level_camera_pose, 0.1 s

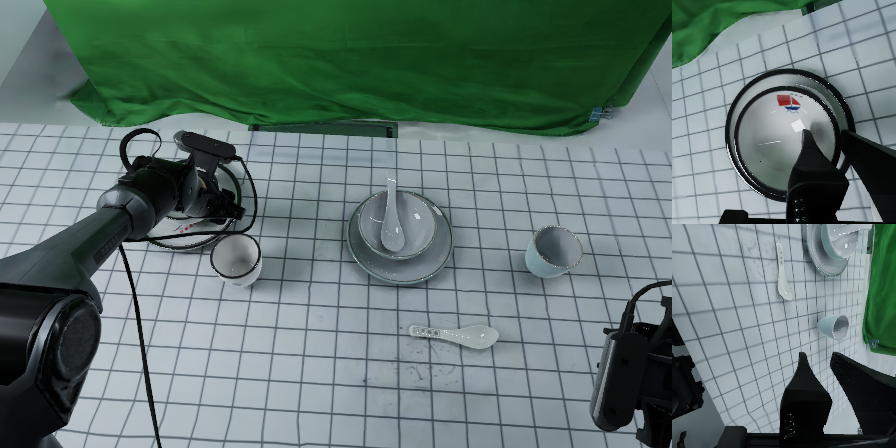R 317 509 121, -7 87 49, 20 -47 86, 34. L -209 629 394, -3 90 43, 94 17 -29, 38. Camera 676, 0 87 49, 100 0 0
R579627280493587549520453586034 L448657349497590543594517471038

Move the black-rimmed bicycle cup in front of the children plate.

L448655348498590543594516471038
